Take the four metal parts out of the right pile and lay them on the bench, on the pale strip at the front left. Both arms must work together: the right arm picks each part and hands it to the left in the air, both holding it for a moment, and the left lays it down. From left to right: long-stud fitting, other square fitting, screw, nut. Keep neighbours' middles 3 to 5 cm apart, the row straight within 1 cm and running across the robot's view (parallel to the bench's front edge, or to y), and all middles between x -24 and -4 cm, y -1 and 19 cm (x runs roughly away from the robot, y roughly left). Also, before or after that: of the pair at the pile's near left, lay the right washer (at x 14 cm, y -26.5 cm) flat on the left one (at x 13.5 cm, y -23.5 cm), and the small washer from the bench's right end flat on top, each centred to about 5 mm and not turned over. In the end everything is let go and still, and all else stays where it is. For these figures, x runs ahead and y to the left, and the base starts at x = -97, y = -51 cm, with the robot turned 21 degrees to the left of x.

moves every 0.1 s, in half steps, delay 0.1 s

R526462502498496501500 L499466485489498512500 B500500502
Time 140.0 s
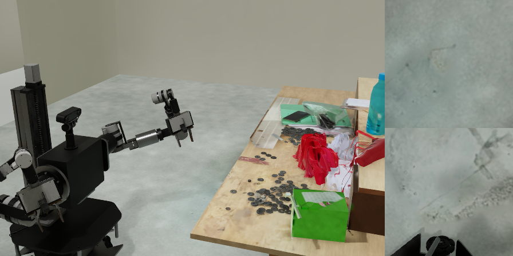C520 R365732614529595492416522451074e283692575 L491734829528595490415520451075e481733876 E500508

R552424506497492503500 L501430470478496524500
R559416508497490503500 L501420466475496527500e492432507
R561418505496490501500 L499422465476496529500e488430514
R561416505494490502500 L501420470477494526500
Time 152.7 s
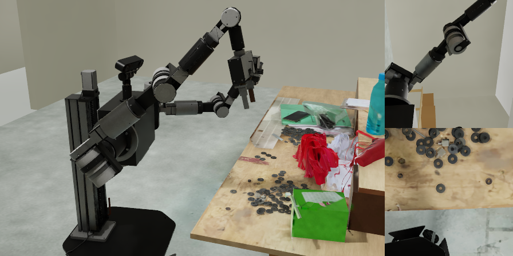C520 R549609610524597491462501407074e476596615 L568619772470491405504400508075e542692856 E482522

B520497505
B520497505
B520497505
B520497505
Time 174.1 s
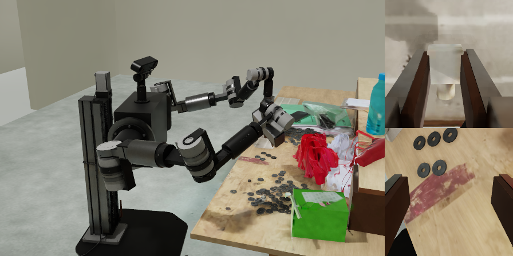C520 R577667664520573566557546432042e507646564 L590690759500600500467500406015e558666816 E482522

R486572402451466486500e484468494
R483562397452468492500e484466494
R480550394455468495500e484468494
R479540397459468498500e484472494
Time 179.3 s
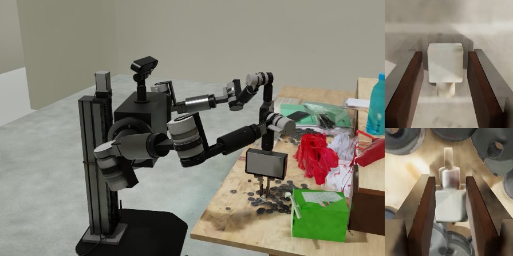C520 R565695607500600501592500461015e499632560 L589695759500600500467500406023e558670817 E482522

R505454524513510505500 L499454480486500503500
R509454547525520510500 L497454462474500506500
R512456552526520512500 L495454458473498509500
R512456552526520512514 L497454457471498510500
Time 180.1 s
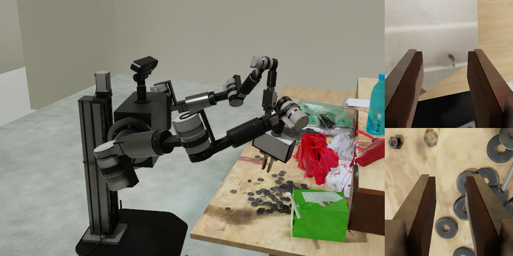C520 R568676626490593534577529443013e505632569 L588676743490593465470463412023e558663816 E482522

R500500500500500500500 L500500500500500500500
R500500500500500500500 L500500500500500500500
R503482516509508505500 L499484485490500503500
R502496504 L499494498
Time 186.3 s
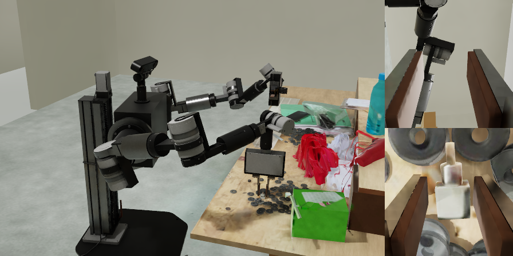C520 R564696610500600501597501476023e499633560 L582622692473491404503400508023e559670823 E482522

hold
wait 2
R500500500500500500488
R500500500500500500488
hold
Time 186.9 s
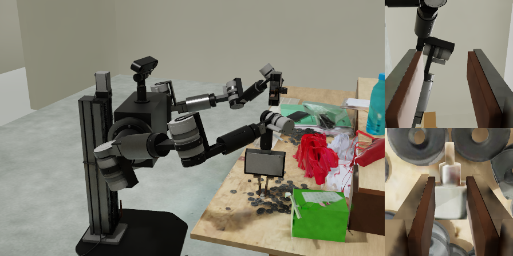C520 R564697610500600501597501476015e499633560 L582622692473491404503400508023e559670823 E482522

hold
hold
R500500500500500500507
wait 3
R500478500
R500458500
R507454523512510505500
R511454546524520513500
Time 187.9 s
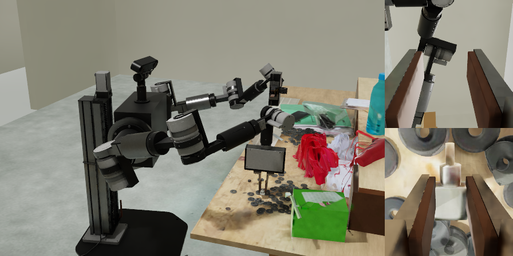C520 R564691611498600503596502474015e499631562 L582622692473491404503400508023e559670823 E482522

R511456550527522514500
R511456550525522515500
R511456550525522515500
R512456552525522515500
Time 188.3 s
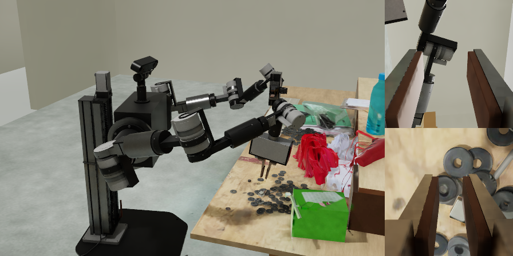C520 R566681621490597523589519460012e504632568 L582622692473491404503400508023e559670823 E482522

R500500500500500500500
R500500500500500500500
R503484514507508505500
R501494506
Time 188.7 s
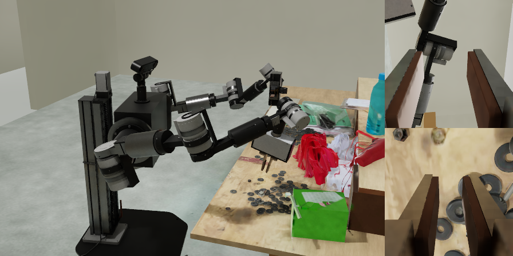C520 R567678626487594531586526456012e506632570 L582622693474491404503400508023e559670823 E482522

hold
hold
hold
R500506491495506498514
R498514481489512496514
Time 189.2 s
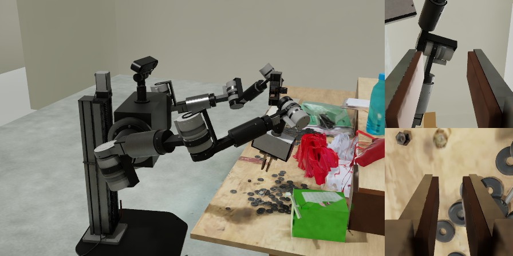C520 R567678626488595530585525454017e506632570 L582622693474491404503400508023e559670823 E482522

R494514478488514497500
R494514478488514497500
R495512480488512497500
R497510484490510498500
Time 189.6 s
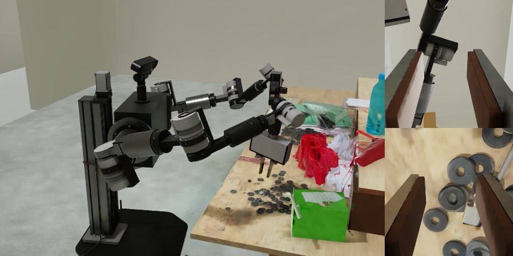C520 R566681621493597522580519443025e503631567 L582622693474491404503400508023e559670823 E482522

R497510486492508497500
R497508486490508498500
R498508487493508499500
R497508490495506498500
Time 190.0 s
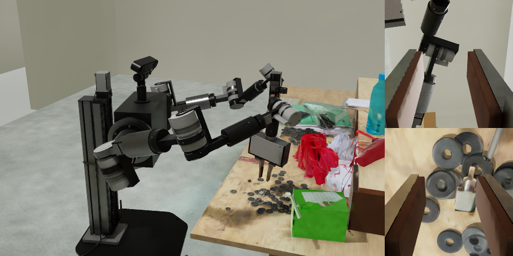C520 R566684618496599515576513437025e501629565 L582622693474491404503400508023e559670823 E482522

R497506490493506499500
R497504490493506499500
R498504492495506498500
R499504494
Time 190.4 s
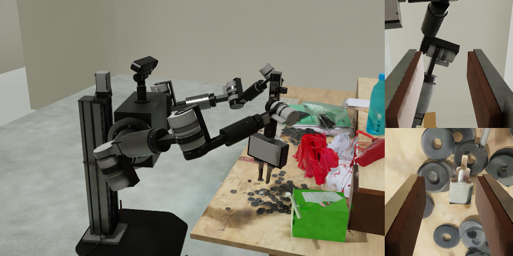C520 R565685616497599511573509433025e500629565 L582622693474491404503400508023e559670823 E482522

R499504494497502499500
R499504494495504498500
R497502495495504498500
R497502495
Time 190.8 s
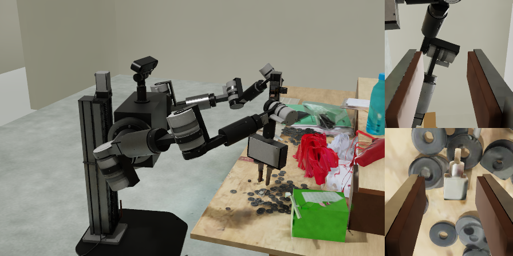C520 R565686615499600508572507431025e500628564 L582622693474491404503400508023e559670823 E482522

R500502496497504499500
R500502496
R498502496498502501500
R498502496
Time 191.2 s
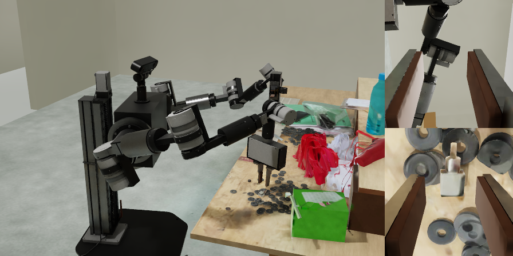C520 R565687614499600506570505429025e499628564 L582622693474491404503400508023e559670823 E482522

R500502496497502499500
R500502496
R498502496497502499500
R498502496497504499500
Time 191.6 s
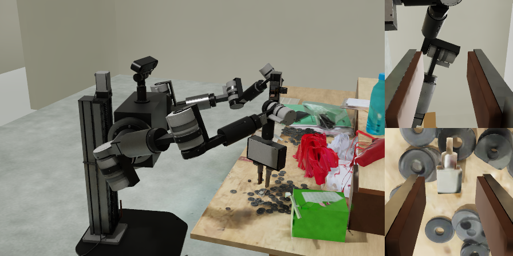C520 R565687613500600504569503427025e499628564 L582622693474491404503400508023e559670823 E482522

R500500496
R500502496497502499500
R500502496
R499500498497502499500
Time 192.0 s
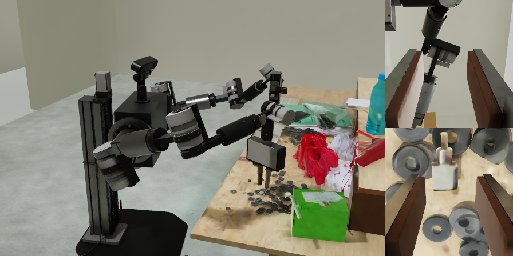C520 R564688612500600502567502426025e499627563 L582622693474491404503400508023e559670823 E482522

hold
hold
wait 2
R500506500502500499500
R501512502503500496500
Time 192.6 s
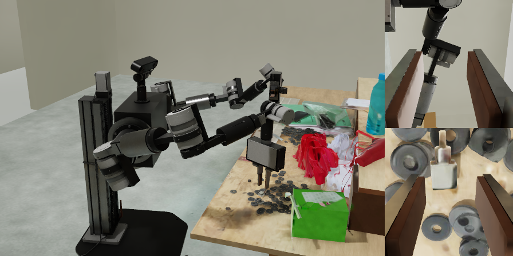C520 R564688612501600502567501425025e498627563 L582622693474491404503400508023e559670823 E482522

R498512501503500496500
R498512501504500498500
R498510501
R498508501503500496500
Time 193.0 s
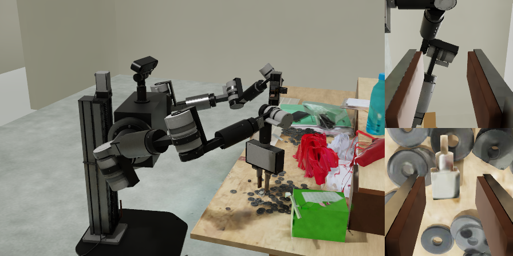C520 R564691613503600504567501425025e497629561 L582622693474491404503400508023e559670823 E482522

R500508500
R499508498
R500506500502502499500
R500506500
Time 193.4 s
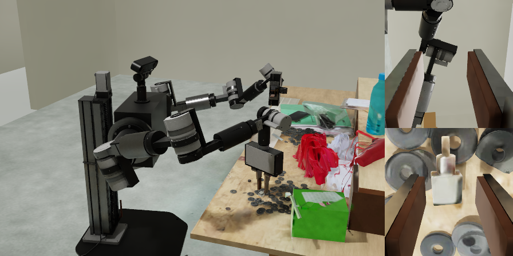C520 R564693613505600505566501425025e496630559 L582622693474491404503400508023e559670823 E482522

R498506501502500499500
R498504501
R500504500501500497500
R500504500
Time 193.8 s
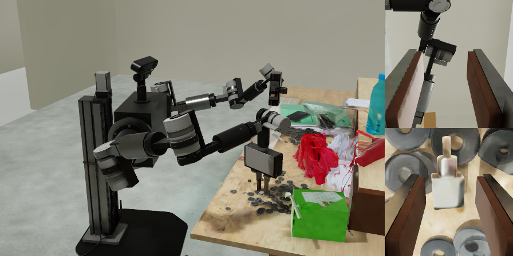C520 R564694613506600506566501425025e496630558 L582622693474491404503400508023e559670823 E482522

R500504500
R500504500502500499500
R498504501
R498504501
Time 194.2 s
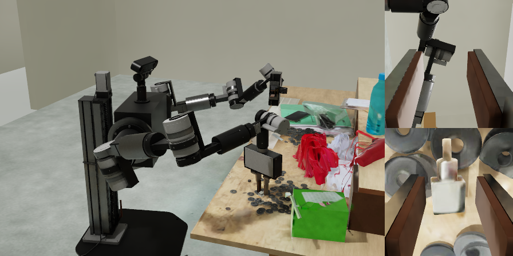C520 R564695613507599507566501425025e495631557 L582622693474491404503400508023e559670823 E482522

R500504500502500499500
hold
R500504500502500499500
hold
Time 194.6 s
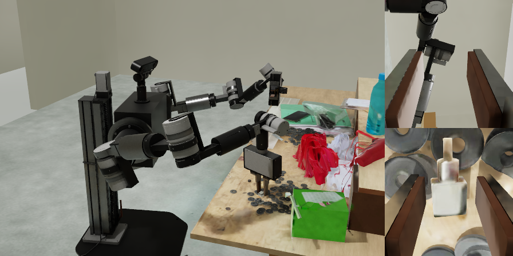C520 R564696613508599508566501425025e495632556 L582622693474491404503400508023e559670823 E482522

hold
hold
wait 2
R500500500499502498483
R500500500499502498484
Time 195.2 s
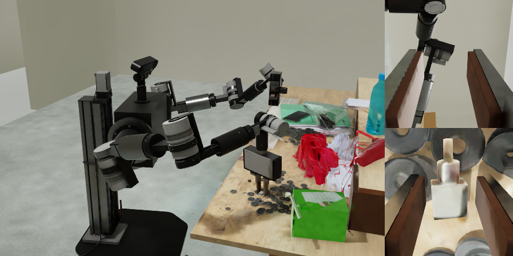C520 R564697613508599508566501425020e495632556 L582622693474491404503400508023e559670823 E482522

R500498500500500500494
R500498500500500500494
R500500500500500500494
hold
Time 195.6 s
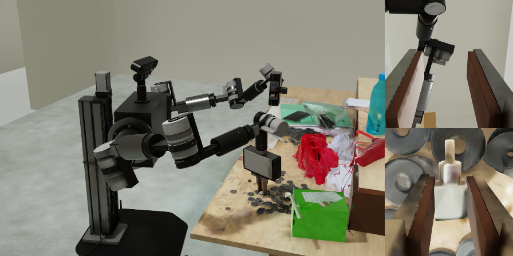C520 R564696613509599508566501424015e494632555 L582622693474491404503400508023e559670823 E482522

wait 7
R500496500
R500492500
R500490500
R500488500
R500492500
hold
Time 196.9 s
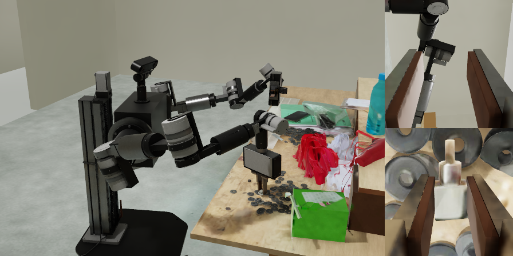C520 R564695613508599508565501424015e494631556 L582622693474491404503400508023e559670823 E482522

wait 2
R500486500
R500474500
R500466500
R500460500
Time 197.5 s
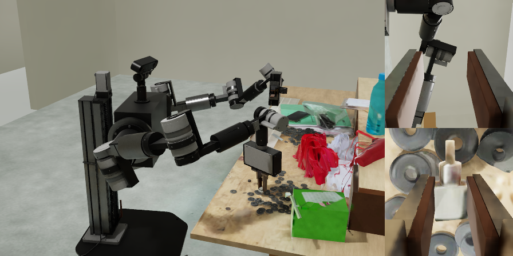C520 R564691613508599508566501424015e494630557 L582622693474491404503400508023e559670823 E482522

R508456525515506504490
R514452551529512508490
R514452556529516510504
R514452556531516509500
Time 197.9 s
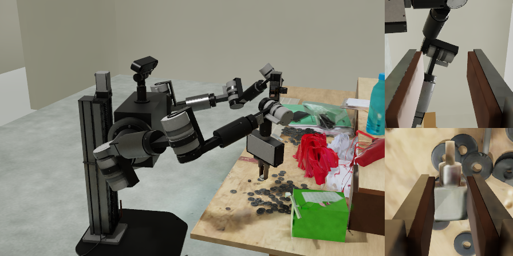C520 R566681620505597522560514421015e496629559 L582622693474491404503400508023e559670823 E482522

R514452556530514507490
R514452556530516507490
R514452556531516509490
R514452556531514509490
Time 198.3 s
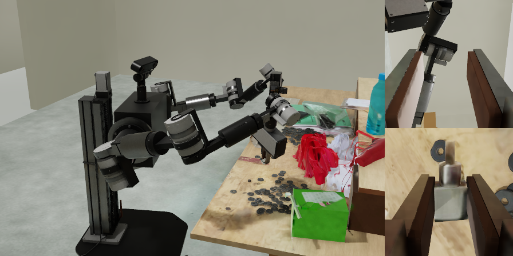C520 R569670633503590544549537421015e499631562 L582622693474491404503400508023e559670823 E482522

R514452556531514509490
R514452556531516509490
R514452556531516509504
R513452554529514510490
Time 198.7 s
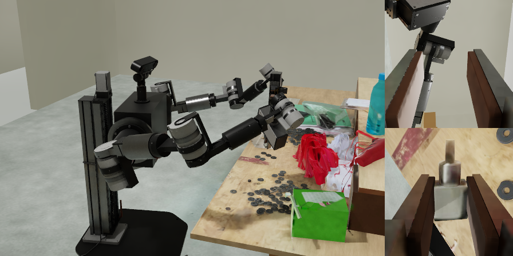C520 R572659646504576565536559428015e502634563 L582622693474491404503400508023e559670823 E482522

R515450553529514510494
R513452554531514509494
R513452554531514509494
R512452552529516510490
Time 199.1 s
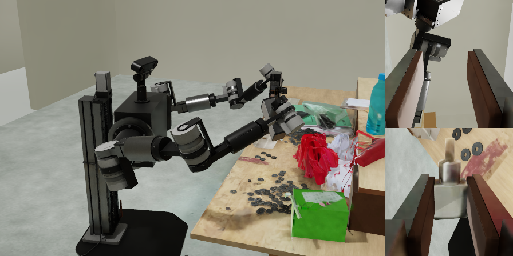C520 R575647658507559581523578441015e504638563 L582622693474491404503400508023e559670823 E482522

R513452554531516509490
R512452552530514507490
R512452552529514508490
R513452554529514510490
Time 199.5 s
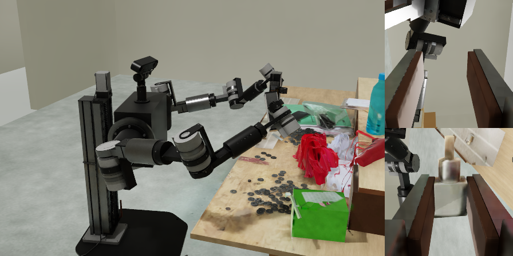C520 R579636670515539591511591460015e505643562 L582622693474491404503400508023e559670823 E482522

R513454554531514509504
R512454552531514509500
R510454553529514510500
R511454555529514510500
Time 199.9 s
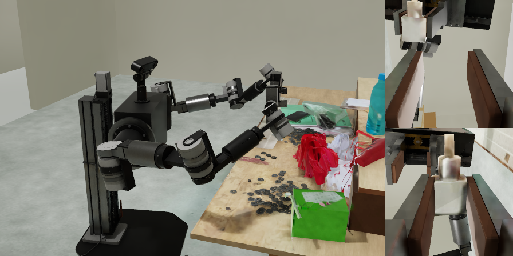C520 R582626681523519595502598480015e506647562 L582622693474491404503400508023e559670823 E482522

R504476531516506506500e513522509
R498498505e507514505
hold
hold
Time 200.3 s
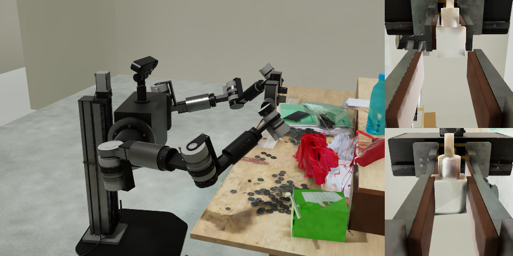C520 R583620687528508596497600493015e509651564 L582622693474491404503400508023e559670823 E482522

hold
L501498497
L501498493
L500498491
L499498494
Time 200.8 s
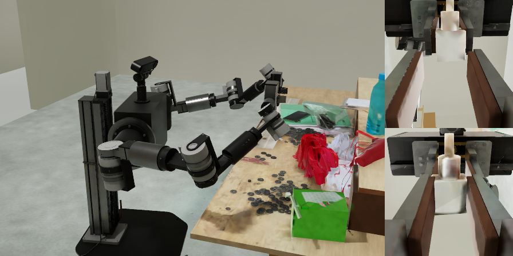C520 R583620687528508596497600493015e509651564 L583622692474491404503400508023e559669823 E482522

L499496494
L501496493
L500498496
L500498496
